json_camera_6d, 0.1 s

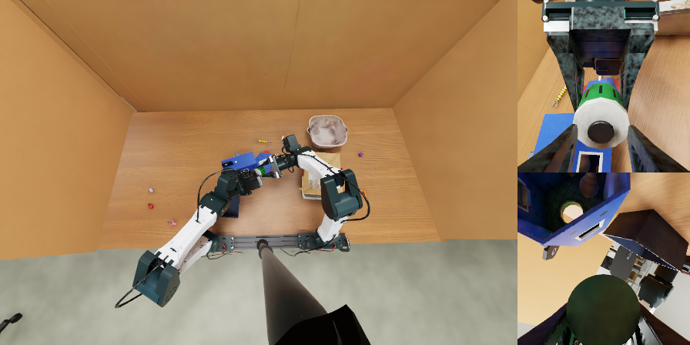R 7 -4 808, -92 33 22, 37 92 15, 43. L -20 14 775, 61 -37 70, 35 92 17, 39. Camera 896, 0 -35 -94
{"right": {"position": [0.007, -0.004, 0.808], "rotation": [0.152, -0.218, 0.964, 0.369, 0.917, 0.150], "gripper": 0.043}, "left": {"position": [-0.020, 0.014, 0.775], "rotation": [0.709, -0.143, -0.690, 0.355, 0.919, 0.174], "gripper": 0.039}}

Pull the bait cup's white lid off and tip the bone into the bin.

{"right": {"position": [0.007, -0.004, 0.809], "rotation": [0.154, -0.220, 0.963, 0.370, 0.917, 0.150], "gripper": 0.000}, "left": {"position": [-0.019, 0.014, 0.775], "rotation": [0.709, -0.143, -0.690, 0.355, 0.919, 0.174], "gripper": 0.000}}
